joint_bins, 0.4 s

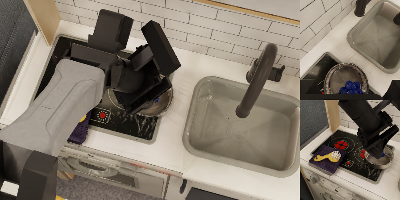R joints -2 103 69 -32 29 42, 378 -68 124, 33 -49 -80, -78 -63 6, 40. Camera 84 -164 916, 34 10 -93, 27 -96 0

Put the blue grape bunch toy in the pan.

126 129 128 129 128 129 0
